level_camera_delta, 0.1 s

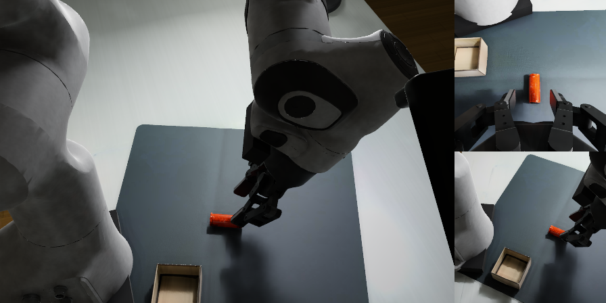R 23 632 468, -50 87 4, 9 0 100, 46. Camera 700, 0 74 67, 100 0 0

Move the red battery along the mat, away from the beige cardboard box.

R491517503500500500499
